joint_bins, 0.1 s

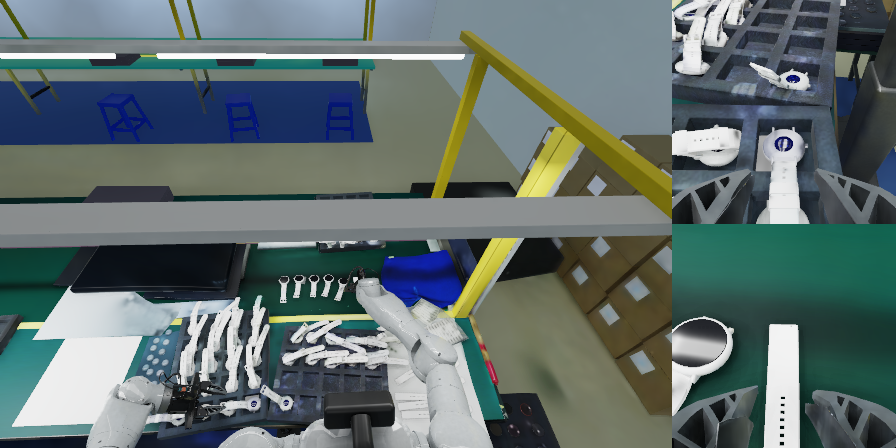R joints -33 -76 25 -50 79 34 -31, 665 -88 31, 64 6 -77, 11 -99 1, 33. L joints -4 16 34 -86 -47 -33 -79, 205 388 106, 9 -80 -60, -99 -12 0, 34. Camera -82 51 1178, 71 -3 -71, -3 -100 1

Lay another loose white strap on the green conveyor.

128 130 130 122 130 131 124 110 128 128 128 128 128 128 128 109
